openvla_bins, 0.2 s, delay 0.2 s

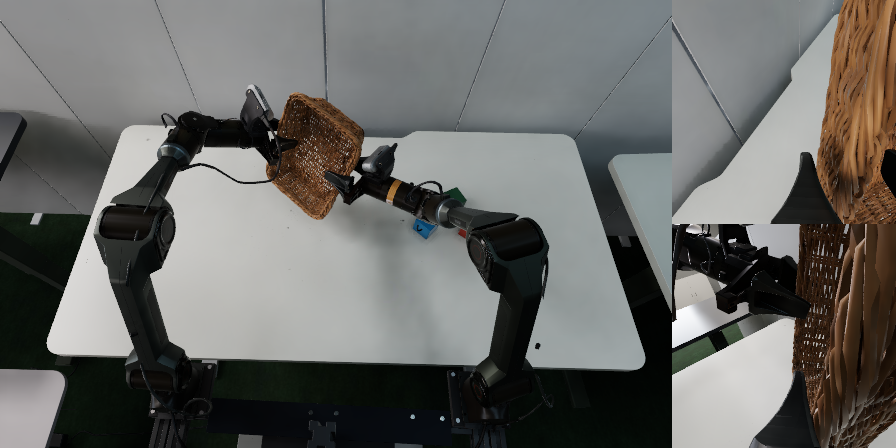R 7 -127 923, -85 -40 35, 53 -56 63, 63. L -114 -206 934, 75 -12 65, 45 81 -37, 52. Camera 970, 0 -48 -88

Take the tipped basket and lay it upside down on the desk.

128 129 128 133 132 124 104 109 138 122 123 117 126 147
